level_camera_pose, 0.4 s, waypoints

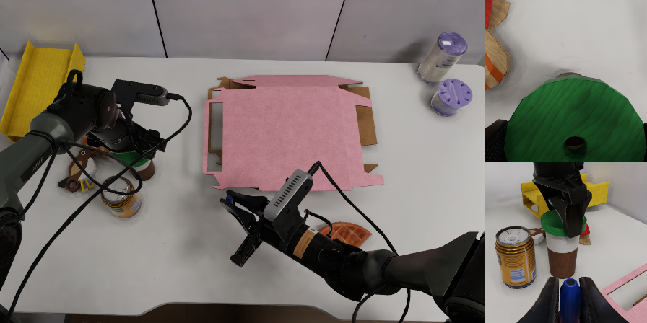R -14 682 229, -81 18 56, 57 -1 82, 11. L -207 747 361, 4 98 17, 97 0 -24, 77. Camera 863, 1 91 40, 100 -1 0
R496670307419518556557499582011 L448687340504598517597500476077

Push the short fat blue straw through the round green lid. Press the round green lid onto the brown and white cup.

R497670307419518556557499582000 L448688340504598517597500476066
